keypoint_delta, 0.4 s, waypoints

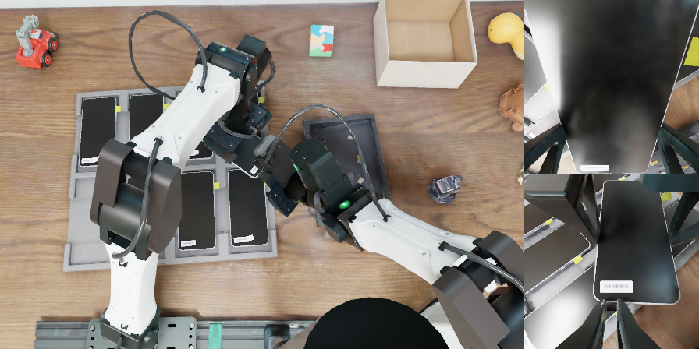R -7 795 277, -62 64 44, 61 5 79, 11. L -55 798 340, 3 100 -8, 62 5 79, 76. Camera 885, -2 94 33, 100 2 0

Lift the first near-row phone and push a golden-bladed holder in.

R501504501509504508496503490 L501503501493499482513499508
